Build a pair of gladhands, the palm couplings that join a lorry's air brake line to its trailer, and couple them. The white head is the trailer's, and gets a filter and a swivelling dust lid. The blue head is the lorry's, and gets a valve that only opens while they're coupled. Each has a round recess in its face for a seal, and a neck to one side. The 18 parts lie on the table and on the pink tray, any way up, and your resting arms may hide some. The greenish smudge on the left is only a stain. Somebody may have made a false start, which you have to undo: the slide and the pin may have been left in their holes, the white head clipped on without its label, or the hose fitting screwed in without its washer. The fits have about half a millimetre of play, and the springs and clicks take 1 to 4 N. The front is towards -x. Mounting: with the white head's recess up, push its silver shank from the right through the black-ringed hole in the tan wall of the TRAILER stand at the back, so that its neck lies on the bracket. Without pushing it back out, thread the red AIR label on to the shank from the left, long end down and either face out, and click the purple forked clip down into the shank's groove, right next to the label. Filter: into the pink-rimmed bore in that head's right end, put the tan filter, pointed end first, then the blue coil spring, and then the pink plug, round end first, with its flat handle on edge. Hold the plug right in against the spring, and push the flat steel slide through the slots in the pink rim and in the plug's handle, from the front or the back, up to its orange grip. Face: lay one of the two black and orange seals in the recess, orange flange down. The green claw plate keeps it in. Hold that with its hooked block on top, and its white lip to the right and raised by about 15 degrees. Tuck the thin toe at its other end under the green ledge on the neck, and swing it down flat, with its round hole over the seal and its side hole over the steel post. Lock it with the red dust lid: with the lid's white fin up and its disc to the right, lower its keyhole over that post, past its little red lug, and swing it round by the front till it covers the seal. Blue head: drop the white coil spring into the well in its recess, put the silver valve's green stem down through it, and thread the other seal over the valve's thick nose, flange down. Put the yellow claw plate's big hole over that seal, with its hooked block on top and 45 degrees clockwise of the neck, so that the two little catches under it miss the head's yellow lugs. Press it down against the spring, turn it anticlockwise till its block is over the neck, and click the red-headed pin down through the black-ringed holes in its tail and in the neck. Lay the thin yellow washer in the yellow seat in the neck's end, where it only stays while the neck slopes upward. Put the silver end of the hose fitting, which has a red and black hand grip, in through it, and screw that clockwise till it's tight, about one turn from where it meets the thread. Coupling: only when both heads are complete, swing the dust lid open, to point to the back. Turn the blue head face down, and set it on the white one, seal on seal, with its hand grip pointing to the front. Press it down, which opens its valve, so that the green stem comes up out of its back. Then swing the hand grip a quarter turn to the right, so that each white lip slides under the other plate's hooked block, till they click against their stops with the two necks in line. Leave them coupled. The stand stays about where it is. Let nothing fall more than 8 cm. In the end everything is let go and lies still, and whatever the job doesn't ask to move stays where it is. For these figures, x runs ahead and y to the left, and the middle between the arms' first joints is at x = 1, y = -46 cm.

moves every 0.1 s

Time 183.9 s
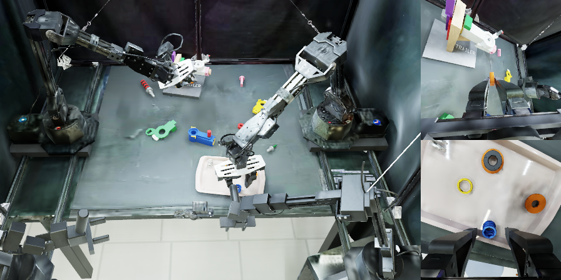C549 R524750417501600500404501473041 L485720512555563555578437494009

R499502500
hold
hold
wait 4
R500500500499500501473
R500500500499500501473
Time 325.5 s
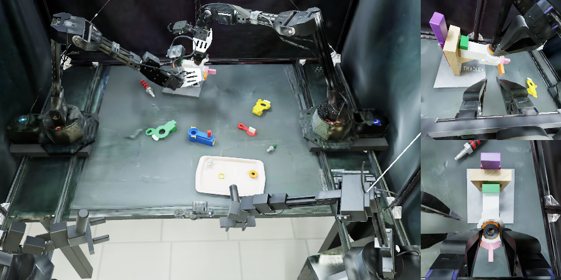C549 R490721541475597505482500402023 L486729525541556572590463477022

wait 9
R500501500
R499502499
R499504499
R500504500
R500504499
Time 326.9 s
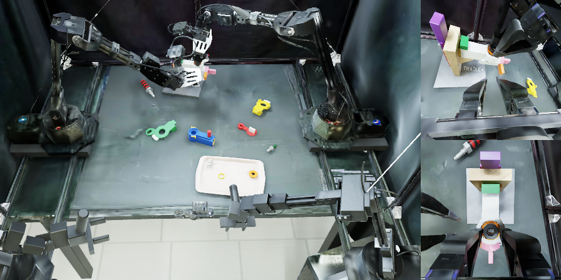C549 R489722541475597505481500402023 L486729525541556572590463477022

R500505499
R500504499
R500503499
R500503499
R500503499
R500503499
R500503499
R500503499
R500503499
R500503499
R500503499
R500503499
R500503499
R500503499
R500503499
R500503499
R500503499
R500503499
R500501499
R500500500
R500500500500499501514
R500500500500499501513
R500500499500500500511
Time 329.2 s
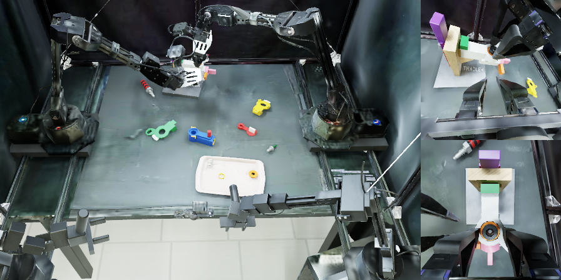C549 R489723541475597505482500402033 L486729525541556572590463477022

R501499499
R501499499
R500499498
R500499498
R500499498
R500499498
R500499498
hold
R500498498
hold
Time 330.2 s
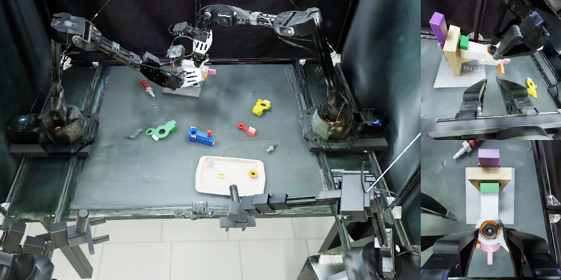C549 R490723541475597505481500402034 L486729525541556572590463477022

hold
hold
R499498500
R499498500
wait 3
R499494500 L491488500500498500500
R499489500 L482475500500497500500
R499489500 L482475500
R498488500 L479474500500497499500
R497487501 L474473502500496500500
